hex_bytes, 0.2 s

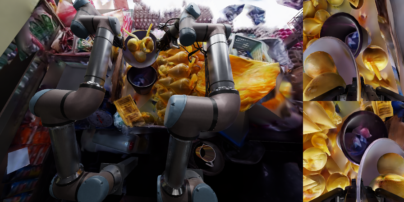R 22 581 615, -54 83 9, -83 -53 -16, 8. L -219 571 638, 46 89 0, -85 43 31, 8. Camera 817, -3 93 38, 100 4 0

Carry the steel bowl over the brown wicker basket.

7E97FD80B80A7F97FAFF17E78058067FD7F17FEFF3
